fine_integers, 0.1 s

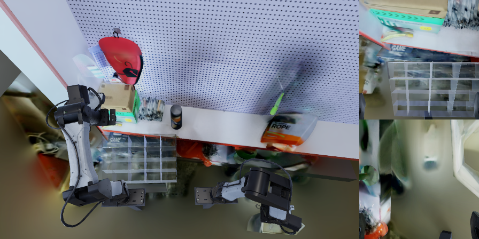R -37 -492 290, 35 -29 -89, -92 5 -38, 97. L 272 280 651, 49 2 -87, 2 -100 -1, 98. Camera -155 -42 1314, 53 -1 -85, -2 -100 0
-3714,-49222,29046,-19868,22267,-7126,9656,27228,27981,65129,-30257,-255,-7883,9819

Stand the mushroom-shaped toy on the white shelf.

-485,-49985,28621,-18954,21564,-8528,9755,27221,27976,65131,-30260,-254,-7880,9820
